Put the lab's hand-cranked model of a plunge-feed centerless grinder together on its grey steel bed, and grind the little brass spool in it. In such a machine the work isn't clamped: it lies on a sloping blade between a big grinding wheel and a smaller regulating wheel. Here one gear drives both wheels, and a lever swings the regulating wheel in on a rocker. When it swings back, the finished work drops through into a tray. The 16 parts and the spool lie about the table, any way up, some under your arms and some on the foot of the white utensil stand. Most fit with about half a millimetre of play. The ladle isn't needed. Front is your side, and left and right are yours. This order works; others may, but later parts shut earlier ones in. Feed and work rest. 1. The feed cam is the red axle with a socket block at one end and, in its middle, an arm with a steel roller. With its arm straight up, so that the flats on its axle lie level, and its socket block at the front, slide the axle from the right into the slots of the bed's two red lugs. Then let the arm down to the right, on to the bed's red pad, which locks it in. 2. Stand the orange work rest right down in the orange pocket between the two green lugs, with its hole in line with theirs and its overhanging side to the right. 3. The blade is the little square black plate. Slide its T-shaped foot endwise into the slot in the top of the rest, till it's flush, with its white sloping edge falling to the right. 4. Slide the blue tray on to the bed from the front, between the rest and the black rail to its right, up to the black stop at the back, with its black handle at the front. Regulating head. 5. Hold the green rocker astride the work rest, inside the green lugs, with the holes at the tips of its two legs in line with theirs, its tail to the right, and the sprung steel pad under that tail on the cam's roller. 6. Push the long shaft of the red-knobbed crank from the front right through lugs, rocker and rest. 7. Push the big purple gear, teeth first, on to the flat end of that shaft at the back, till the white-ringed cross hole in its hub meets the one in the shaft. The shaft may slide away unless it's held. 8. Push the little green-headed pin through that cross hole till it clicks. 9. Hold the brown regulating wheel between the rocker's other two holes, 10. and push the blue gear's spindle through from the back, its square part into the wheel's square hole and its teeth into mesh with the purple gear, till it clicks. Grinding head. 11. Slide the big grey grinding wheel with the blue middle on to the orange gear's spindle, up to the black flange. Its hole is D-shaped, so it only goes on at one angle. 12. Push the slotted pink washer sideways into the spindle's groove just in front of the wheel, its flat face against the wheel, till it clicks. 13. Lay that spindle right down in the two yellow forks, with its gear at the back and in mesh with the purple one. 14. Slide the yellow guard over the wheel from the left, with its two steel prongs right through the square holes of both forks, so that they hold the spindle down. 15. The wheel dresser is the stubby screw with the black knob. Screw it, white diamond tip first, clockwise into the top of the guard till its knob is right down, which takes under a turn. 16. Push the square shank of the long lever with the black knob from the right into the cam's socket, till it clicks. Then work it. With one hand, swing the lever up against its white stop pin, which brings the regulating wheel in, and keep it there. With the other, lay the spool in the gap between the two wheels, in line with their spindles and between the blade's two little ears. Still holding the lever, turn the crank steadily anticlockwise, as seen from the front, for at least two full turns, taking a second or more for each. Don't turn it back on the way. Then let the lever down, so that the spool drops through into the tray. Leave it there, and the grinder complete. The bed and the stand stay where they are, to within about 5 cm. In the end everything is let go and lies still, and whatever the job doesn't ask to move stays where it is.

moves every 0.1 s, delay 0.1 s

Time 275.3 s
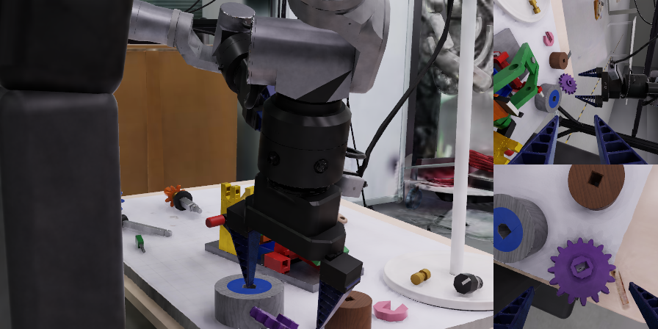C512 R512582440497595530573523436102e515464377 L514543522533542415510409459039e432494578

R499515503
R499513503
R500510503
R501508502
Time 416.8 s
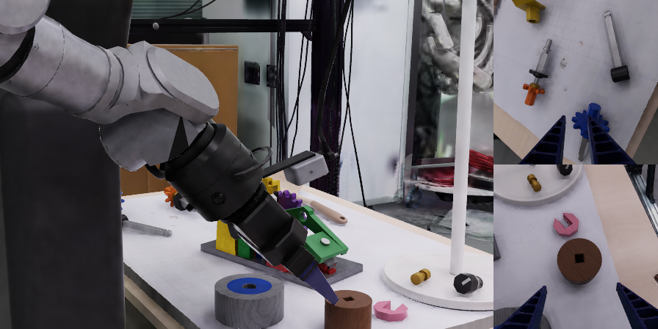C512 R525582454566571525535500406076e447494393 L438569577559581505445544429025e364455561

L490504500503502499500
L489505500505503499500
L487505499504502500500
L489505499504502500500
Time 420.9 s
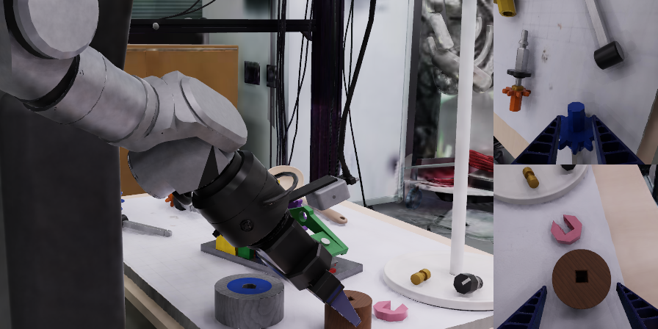C512 R532590457565571527539500408076e455500395 L437586579563577511440557444035e365473553

R503503502 L502504501
R503503502 L502503501
R503503502 L502503500
R504503502 L503504500
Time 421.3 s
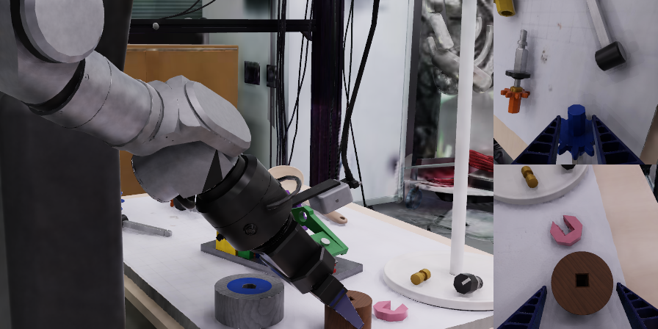C512 R533591457565571527539500408076e456501396 L438587579563577511441557444035e365474554

R504503502 L503504501
R502502501 L501503501
hold
hold
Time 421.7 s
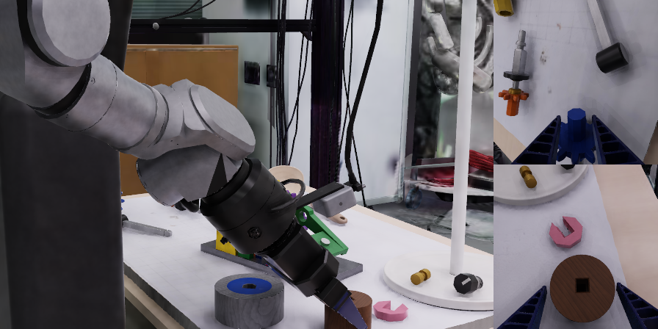C512 R533592458565571527539500408076e457501396 L438588579563577511440557444035e366475554

hold
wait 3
R500500500500500500460 L500500500500499500465
R500500500500500500460 L500500500500499500465
R500500500500500500460 L500499501500500500478
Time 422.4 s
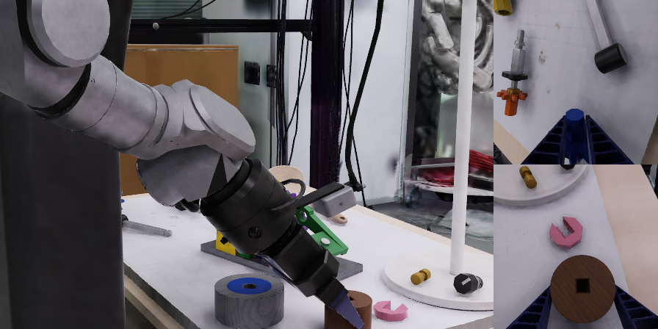C512 R533592458565571527539500408060e457501396 L438588579563577512441557443020e366475553

R500500501500500500460 L500499501500500500482
R500500501500500500460 L500499501500500500482
R500500500500500500460 L500499501500500500482
hold
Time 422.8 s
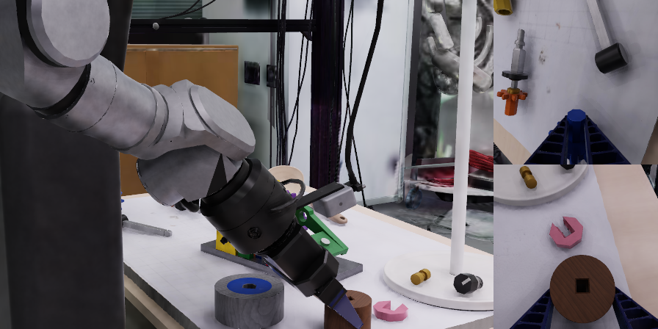C512 R533592458565571527539500408057e457501396 L438588579563577512441557443018e366474553

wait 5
R500495500499499499490 L500494500
R500490500 L500488500499499500490
R500488500499498500490 L500485500
R500488501 L500485500499499500490
R500487501499498499490 L499485500
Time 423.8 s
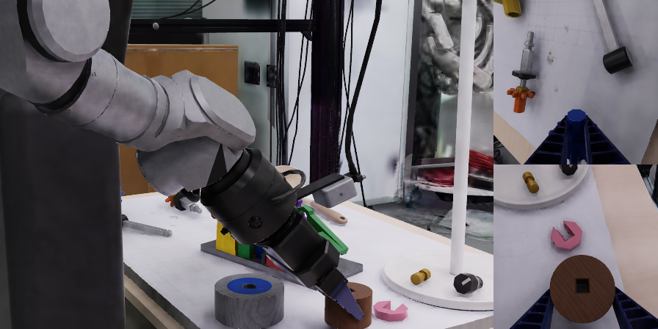C512 R534589458565571527540499408057e457500394 L439583579563577511442556442018e365471554

R499489501 L499487500499500500490
R499493500498497499490 L502488499497499500490
R499495501497496499490 L505488498496497500490
R499496502497495499490 L506487498496497500490
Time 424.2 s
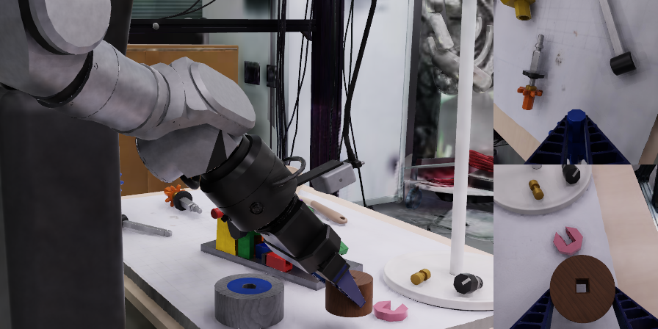C512 R533585457565571528543496410057e458499392 L439577579563577510443554438018e363465556

R500496503497495499490 L505486497496497500490
R501496502497495499490 L505486498496498500490
R500495503498495499490 L505487497496498500490
R500495502497495498490 L506487498496497500490
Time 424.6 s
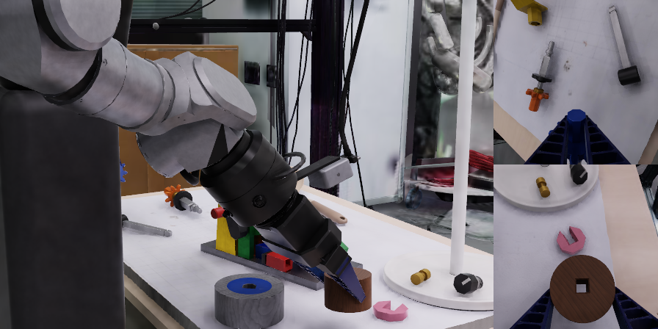C512 R533584458564571529549491413057e460498390 L442572578562578508446550432018e363461559

R500497502498496499490 L504491498497498500490
R500497503498496499490 L504490499497498500490
R500497504498496498490 L505489498496497501490
R500497505498495498490 L507487497496498500490
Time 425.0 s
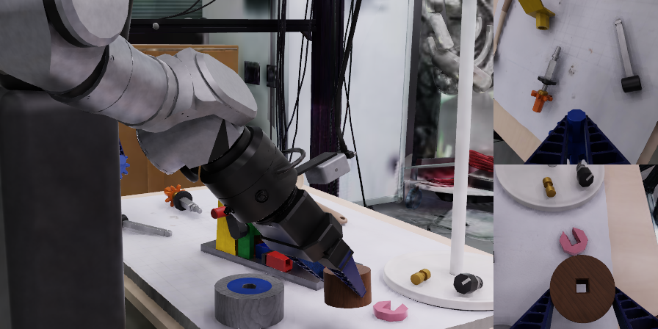C512 R533583459564571530553488416057e462498389 L443568577562578506448547428018e364458560

R500497504497495499490 L507487497496498500490
R500496504497495499490 L506487498496497500490
R500496505497495498490 L506487497496497500490
R500497504497495498490 L506487497496497501490
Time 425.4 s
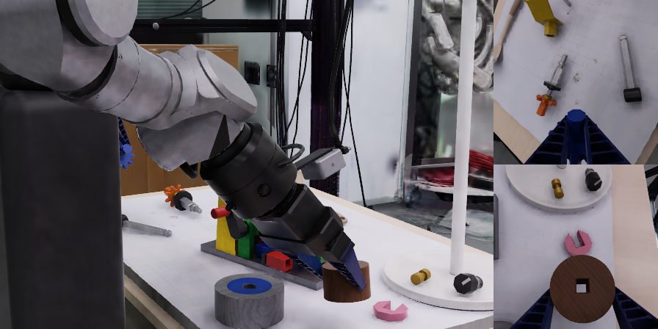C512 R533582460563571531558484420057e463498388 L446563576562579504451542423018e364453563

R500498503498496499490 L504491498497499500490
R500497503498496499490 L505491498497499500490
R500497504498496499490 L505490498496497501490
R499497504498495499490 L508487497496497500490
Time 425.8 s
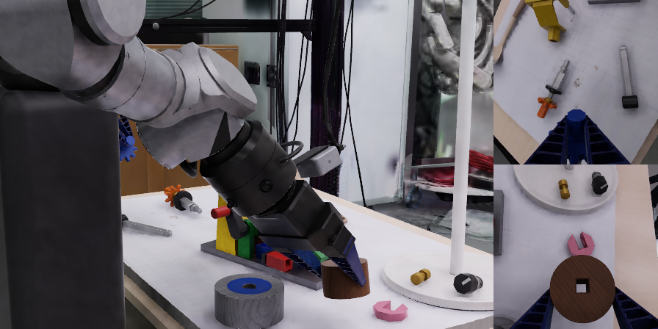C512 R533581461562571533563480425057e465497388 L449558575561579501454536419018e366449566

R499497504497495498490 L508487497496497500490
R500497504497495498490 L507488497496497501490
R500497505498495498490 L507487497496498501490
R500497504498495498490 L507487497496498500490
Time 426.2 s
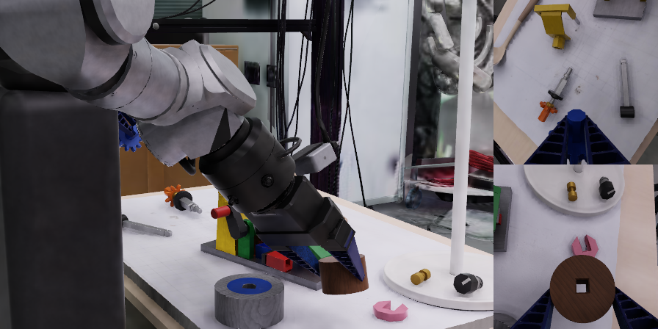C512 R532581462562571534567475430057e467497387 L452553574561580499458531415018e367446568

R499498503498497499490 L505492498e500496500
R500497504498497499490 L506493498498498501490
R500497505498495499490 L509491497496496501490
R500497505497495498490 L512489496496497500490
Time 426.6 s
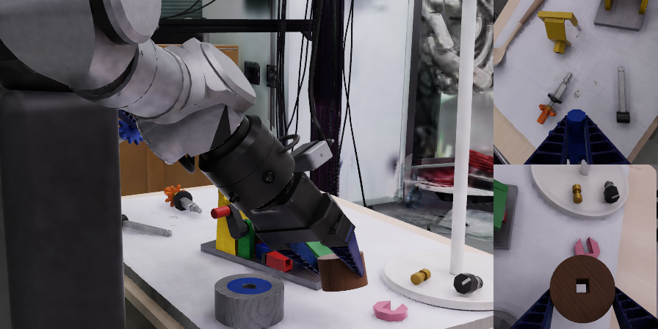C512 R532580464561571535571472435057e468497387 L454549573560580497461526412018e368443569

R500497504497495498490 L511490496496498500490
R499497505498495498490 L511490496496498500490
R500497504498495498490 L510491496496497501490
R499498504497495499490 L510491496496497501490
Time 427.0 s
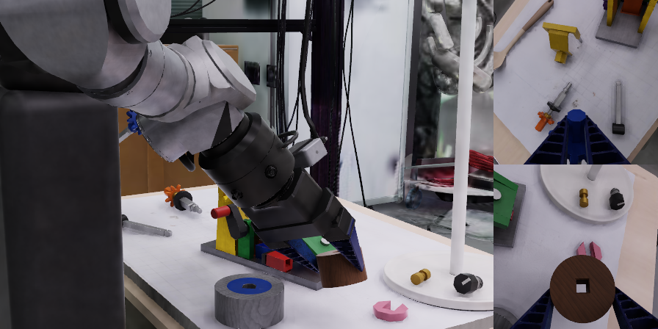C512 R532579465560571536573468440057e470497386 L458546571560580495464521409018e370442571

R500498503498496499490 L508492498
R500497504498496498490 L509494498498499500490
R499497504498496498490 L510495496497497501490
R499497504498495498490 L514493495497497501490
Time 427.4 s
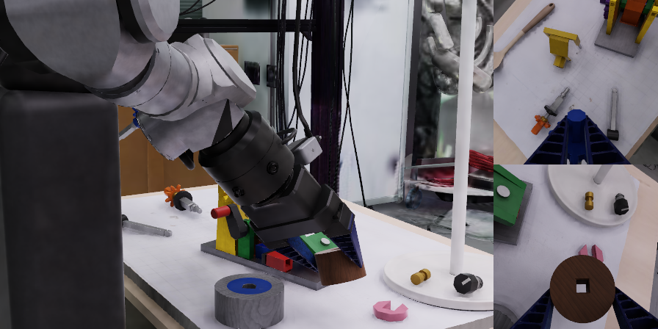C512 R532579466559571537576465445057e472497386 L461543570559581493467516407018e371442573

R500497504497495498490 L514492495496497500490
R500497504497495498490 L514493495496497500490
R500497505498495498490 L514493496497497501490
R500498504498495498490 L514493495497498501490
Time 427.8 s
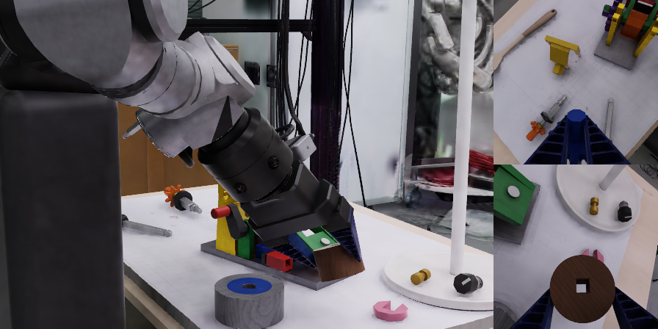C512 R531578467559571538579461452057e473497386 L467541568558581492472511405018e373445575

R500498503498496499490 L510495496
R500498503498496499490 L509497496498498501490
R500497504498496498490e500501501 L511497495497497502490
R499497504498495498490e500501501 L515496494497498501490
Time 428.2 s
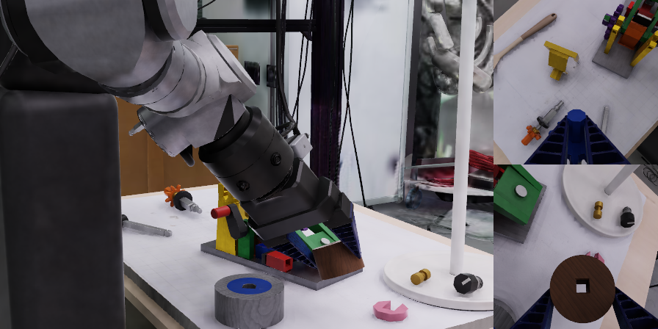C512 R531577468558571540581458459057e475497386 L472539566557582491476506403018e376448578

R499498504498496498490 L514496494497498501490
R499498504497496498490 L514496494497497502490
R499498505497495498490 L514496495497497502490
R499497505498495498490 L515496494497498501490
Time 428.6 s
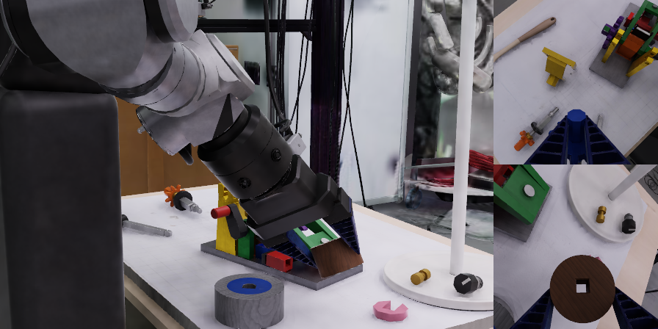C512 R531577470557571541582454465057e476497386 L477537564555583489480500402018e381451582

R500498503499496499490 L510498496
R500498503498496499490 L510499497498498501490
R500497504498496498490 L512499496497496502490
R499497505498495498490 L515498495497497502490
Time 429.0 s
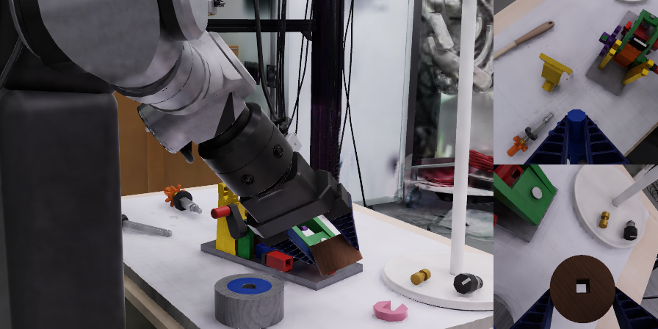C512 R531576470556571542583452470057e477497386 L481537563554583488483497401018e385454585

R499497504497495498490 L515498495498497502490
R500497504497495498490 L515499496498497502490e514521504
R499498504498495498490 L515498494497497501490
R499498504498495498490 L515498494497496502490
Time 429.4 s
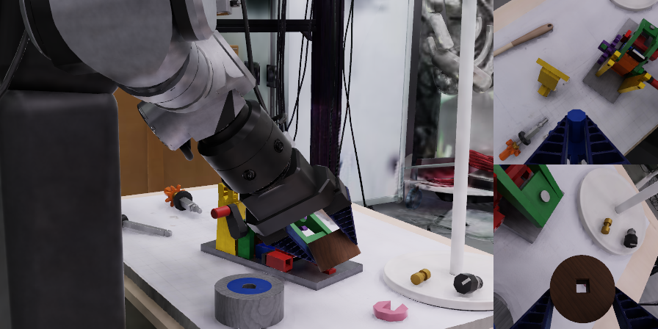C512 R530576472555571543583449477057e479497386 L486536561552585488488493401018e391461587

R499498503498496498490 L511499496498498501490
R500498503498497498490 L512500496498498501490
R500498503498496498490 L512501495498497502490
R500497504498495498490 L515500494498497502490
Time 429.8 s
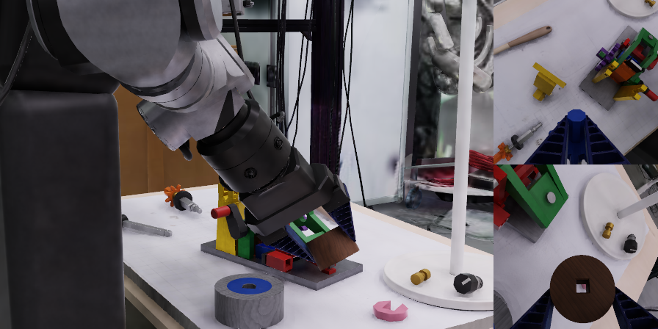C512 R530575473555571544583446483057e480497386 L491536559550586487493489401018e397467588

R500497504498495498490 L515500495498497502490
R499497505498495498490 L515500495498497502490
R499498504498495498490 L515500494497496503490
R499498504498495498490 L515500494497496503490
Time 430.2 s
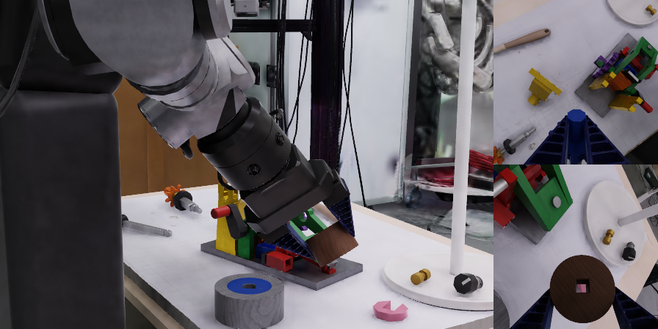C512 R530575475554571545582443491057e482497386 L497536557547587487499485401018e405473589

R500498503498496498490 L511500496
R500498503498496498490 L510501496499498501490
R499497504498496498490 L512502495498497502490
R499497504498495498490 L515502494498497503490
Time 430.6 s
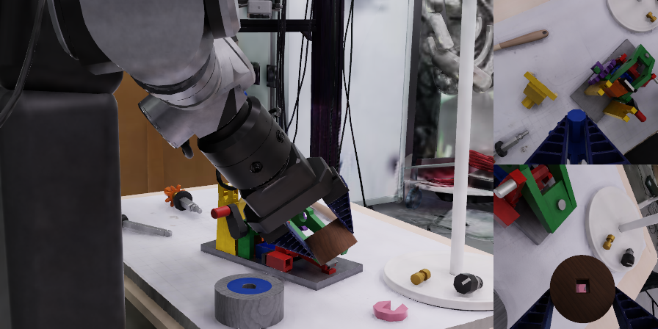C512 R529574476553571546581441498057e484497386 L502536555545588486504483402018e413477589

R499497504498495498490 L514502494498496503490
R500498504498495498490 L515501494498496503490
R499498504498495498490 L515502494498497503490
R500498504498495497490 L515502494498497502490
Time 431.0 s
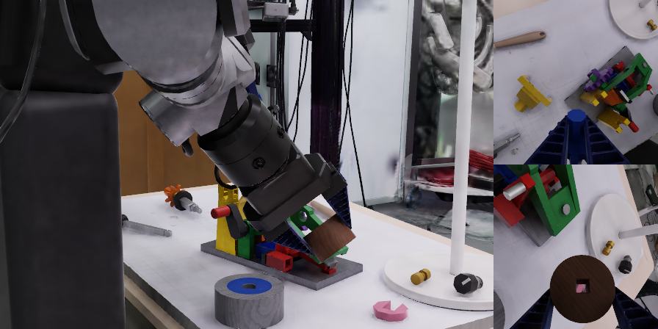C512 R529573477552571548579439504057e486497386 L507537553542590486509481402018e420481588

R499498503498497498490 L510502496499498502490
R500498503498497498490 L510502496499497502490
R499498504498496498490 L512503495498496502490
R499497505498495498490 L514504494498496502490
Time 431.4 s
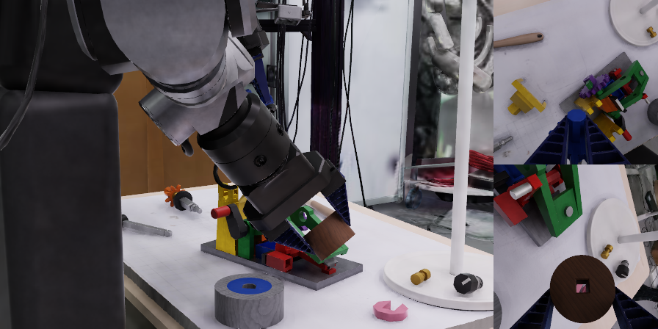C512 R529573478552571548577437510057e487497387 L511538551540591486514479403018e427483587

R499497504498495498490 L514504495499496503490
R500497504498495497490 L514504494498497503490
R500498504498495497490 L514504495498497503490
R500498503498495498490 L513505495498496503490
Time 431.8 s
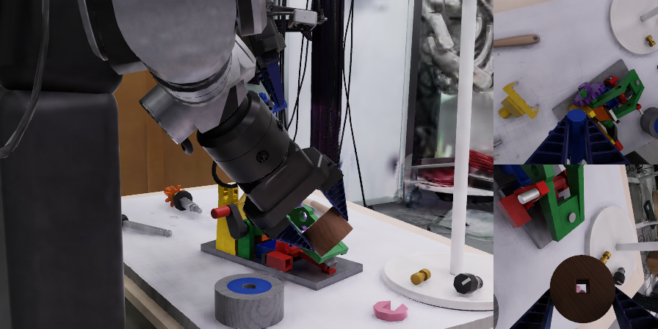C512 R529572480551570550574435518057e489497387 L517539549537592486521477405018e435485584

R500499502498496498490 L510503495499497502490
R499498503499496498490 L509504496499497502490
R499498504498496498490 L511506495499497502490
R500498504498495497490 L512507495499496502490
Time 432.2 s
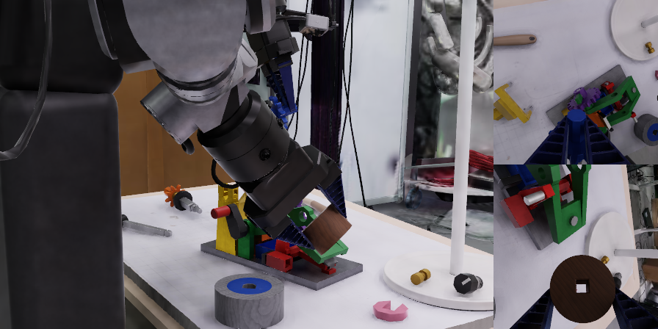C512 R529572480550571550571433524057e490496387 L521541548535593486527475407018e441486582

R499497505498495497490 L512507495498496503490
R499498503498495498490 L513507495498496503490
R500498503498495498490 L513507495498496503490
R500497504498495497490 L512507495498496503490
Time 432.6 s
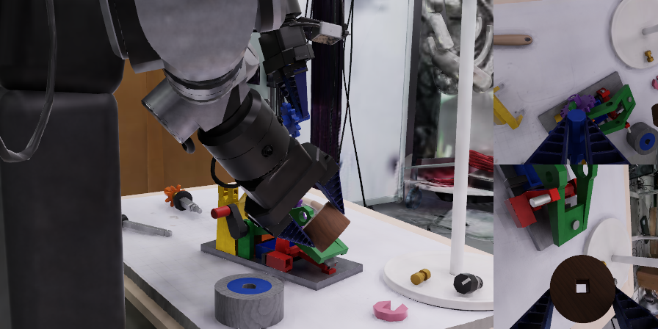C512 R528571482549570552567432529057e492496387 L526544546532593485533474409018e446488579

R499498503499497498490 L509505496499497502490
R499498503498497498490 L508506496499498501490
R499498504498495498490 L509509496499497502490
R499497505498495498490 L510511496498496502490
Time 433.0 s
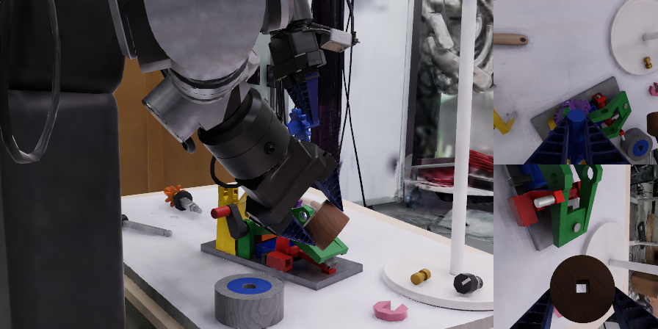C512 R528571483548570552563431535057e493496388 L529546545530594484538473411018e450488576

R500498503498495497490 L511510495498496502490
R499498504498495497490 L510511496498496503490
R499498503498495497490 L511510495498496502490
R500498504498495497490 L510511496498496502490
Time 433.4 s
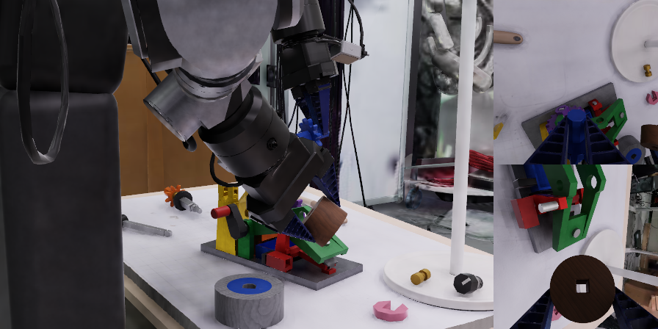C512 R528570484547570554558430541057e495496388 L533550543528594483544472415018e454489573

R500498503499497498490 L507507496499497502490
R500498503499497498490 L507508497499497502490
R499498503498496498490 L508511496498496501490
R500498503498495497490 L508513496498496502490
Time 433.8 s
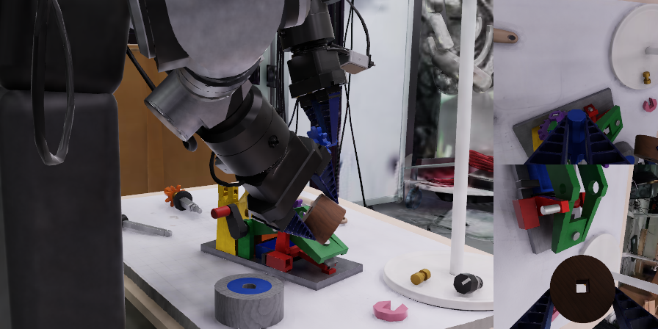C512 R528569486546570555553429546057e496496389 L537555542527595482550471418018e458490570

R499498504498495497490 L507513496498496502490
R499498504498495497490 L508512496498496502490
R500498503498495497490 L508513497498496502490
R500498503498495497490 L508512496498496502490
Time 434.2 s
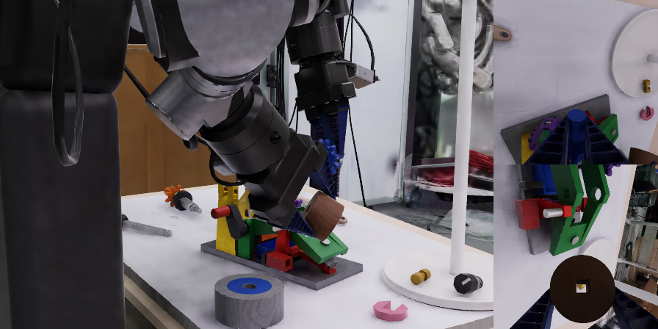C512 R527569487546569556548428550057e498496389 L539559541525595481555470422018e460491567

R500498503499497498490 L505509497498497501490
R499498503499497498490 L506508497498497501490
R499498503498495498490 L507511497498496501490
R500498503498495497490 L508512496497496501490
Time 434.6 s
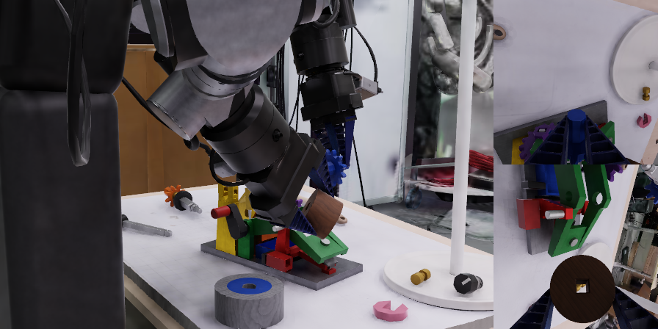C512 R527568488544570557542428555057e499495389 L542564540524595479560469427018e463491563

R500497504498495497490e500500500 L507512497497496502490
R498498504498495497490 L508512496498496502490
R499498504499496498490 L508512496498496502490
R499498505499496498490 L507512496497496502490
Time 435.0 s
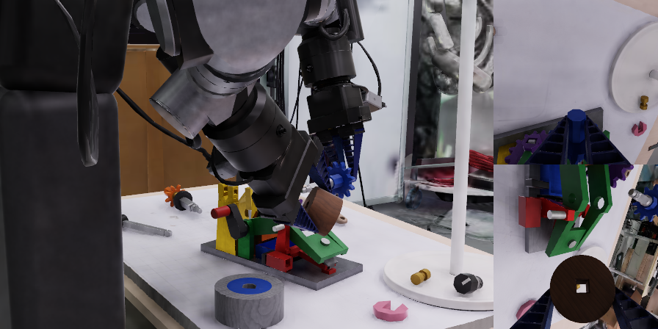C512 R527568489543569558536428559057e500495390 L545569538523595477565468431018e467491559

R500498503499497498490 L506508498498497501490
R499498503498495497490 L503509498
R499498504497493496490 L501512497499499500490
R499497506498493496490 L499515496
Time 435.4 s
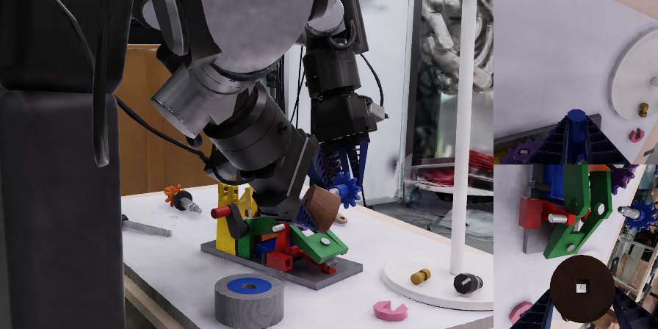C512 R527567491542569559528428564057e502495390 L546574538523594476568467434018e469490556

R499497506498493496490 L499515497499498501490
R499497505498494495490 L499514497
R499496508496490493490 L500507498
R497496511494485491490 L501501498
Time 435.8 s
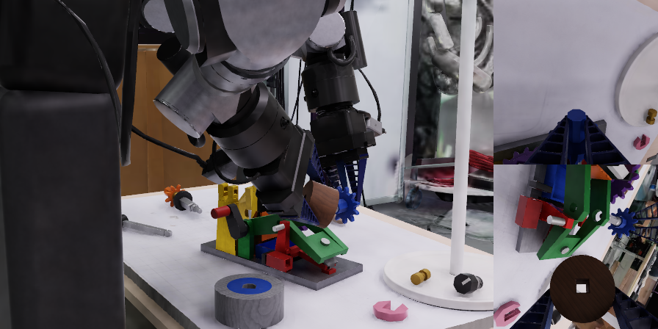C512 R526566493540568561516429569057e505494391 L545579537522594476569467436018e471490554

R499494513494484489490 L502499498e502495504
R498494513495484489490 L502499498e502495505
R498494512495484489490 L500501503
R498495511495484489490
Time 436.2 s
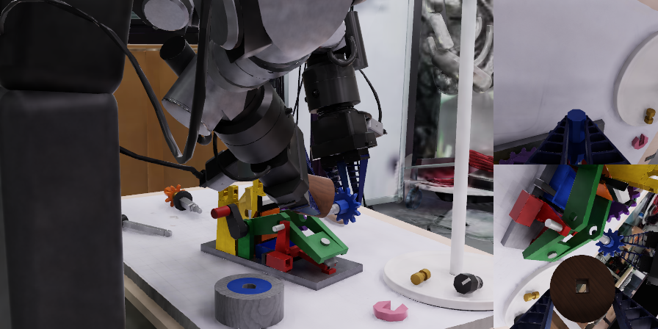C512 R525564498537567564491434575057e510493394 L546579537522594475569467436018e471489555

R498495512495485489490
R499495511495486489490
R499497508497491493490e520492511
R499498507498491494490e522490512
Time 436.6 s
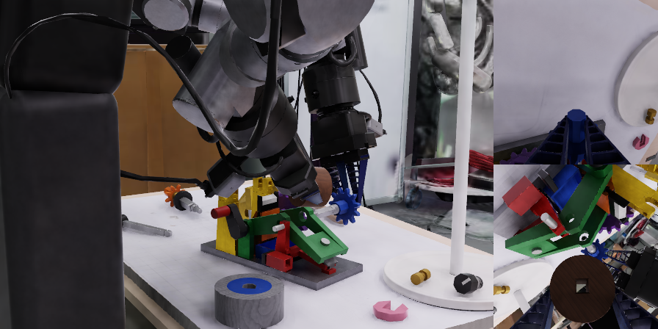C512 R524562503534566567467442574057e515491397 L546579537522594475569467436018e471489555

R499497508497489492490
R499497507497490492490
R499497507498491493490
R499498507498491493490e519490515
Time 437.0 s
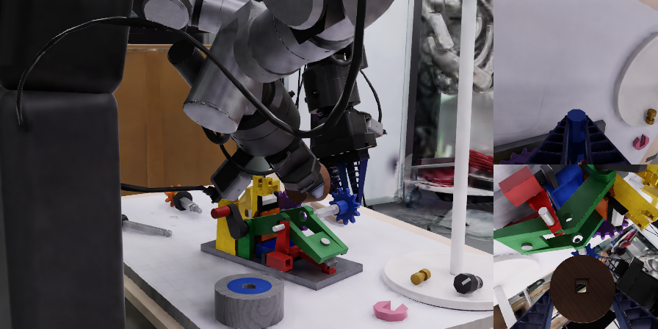C512 R523561506531565569452448571057e522488401 L546579537522594475569467436018e471489555

R500498506498492493490e521489518 Le501496505
R500498505498493494490 Le501496505
R499500503498496496490 L499500503
R499502503499498498490e509495512
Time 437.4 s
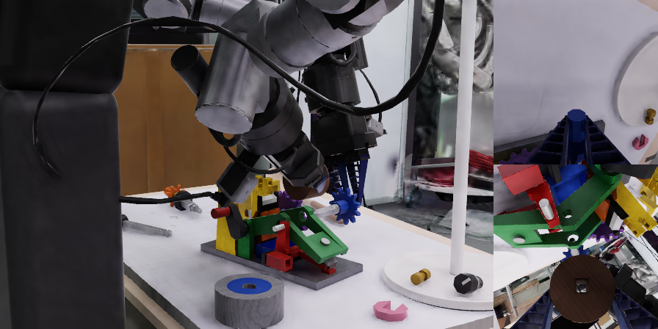C512 R523561508530564570440455566057e528485406 L546579537522594476569467436018e471488556

R498503502e510495513
R499503502500498499490
R498504502
R499504502500499499490
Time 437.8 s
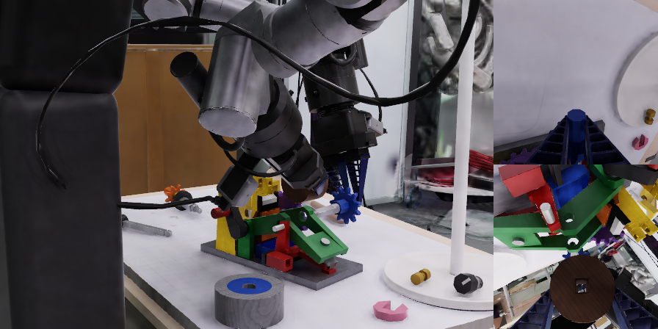C512 R523562508529564571439456566057e530484409 L546578537523594476569467436018e471488556

R498504502500498499490
R498505501
R498505501
R498505502500499499490e502501507
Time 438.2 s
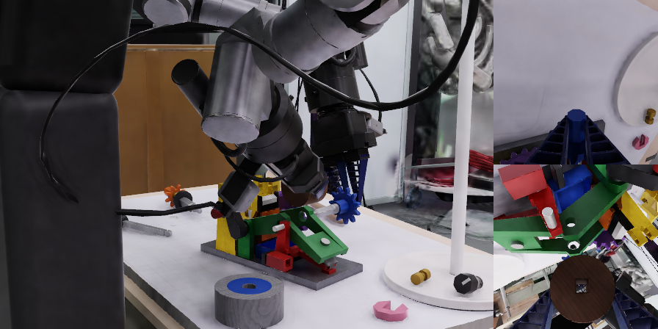C512 R523564509529564571437456565057e529485410 L546578537522594475569467436018e471488556

R498505501e502501507
R499502501
hold
hold
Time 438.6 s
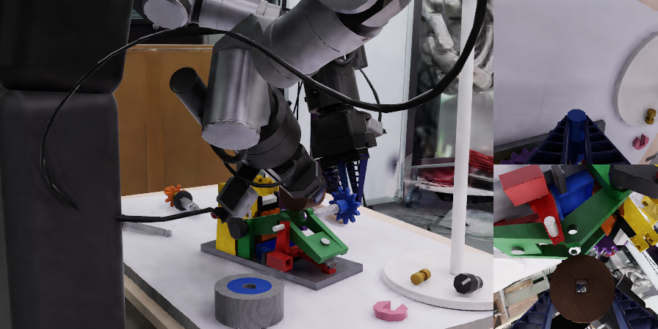C512 R522565510529564571437457564057e530486412 L546578537522594475569467436018e471488556

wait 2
R499500501
R499501501
R499502501500499499490
R498503501
R497504501
R497504500
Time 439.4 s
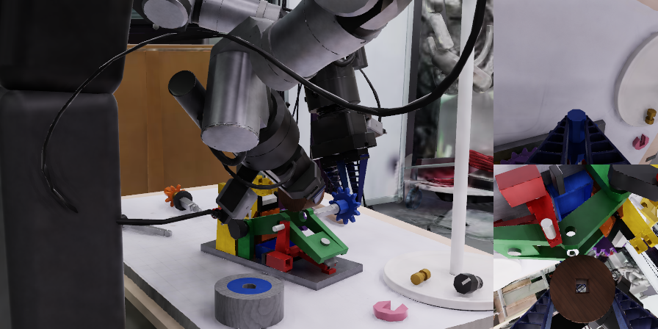C512 R521566510529563572436457564057e529486413 L546578537522594475569467436018e471488556

R498504500
R499504500
R499503500
R499503499
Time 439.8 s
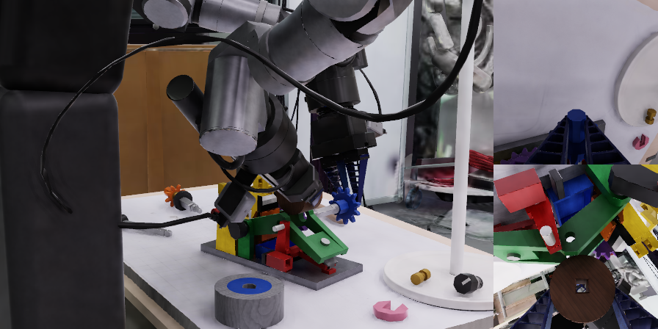C512 R521567511529564572436457564057e529487413 L546578537522594475569467436018e471488556

R498505500
R498506500
R498506500
R498506500
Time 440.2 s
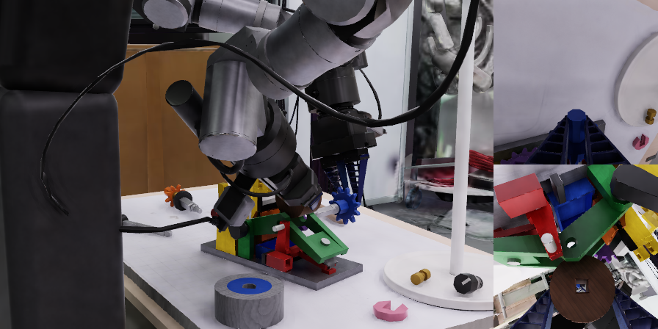C512 R521568511529563572436457564057e528488414 L546578537522594475569467436018e471488556

R498504500
R499502499
hold
hold
